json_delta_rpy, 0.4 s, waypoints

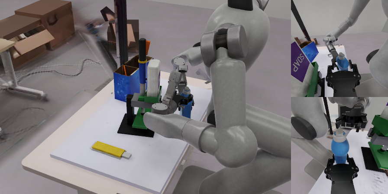R 192 -79 81, -45 84 -31, 88 47 0, 47. L 190 -14 184, -2 -98 -18, -100 2 0, 60. Camera -165 1132 935, 35 -76 -54, -91 -42 0

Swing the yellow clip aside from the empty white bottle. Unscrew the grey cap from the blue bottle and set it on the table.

{"right": {"position": {"x": 7.6, "y": -3.3, "z": -0.3}, "rotation": {"roll": -1.1, "pitch": -0.9, "yaw": 8.9}, "grip": 0.01}, "left": {"position": {"x": 4.9, "y": -5.6, "z": 3.2}, "rotation": {"roll": 0.2, "pitch": -0.1, "yaw": -0.8}, "grip": 0.84}}
